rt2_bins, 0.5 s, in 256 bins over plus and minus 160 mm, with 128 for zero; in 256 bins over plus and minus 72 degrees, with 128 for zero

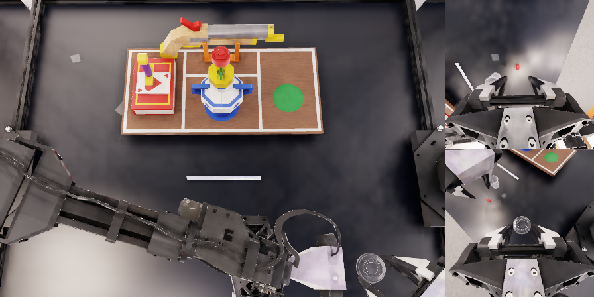R -166 -246 83, 52 49 -70, 67 -74 -1, 46. L -163 -41 50, -7 6 -100, -100 1 7, 57. Camera -131 -2 693, 27 1 -96, 0 -100 -1

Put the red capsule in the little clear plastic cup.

0 128 128 128 128 128 128 77 128 126 126 127 124 132 9
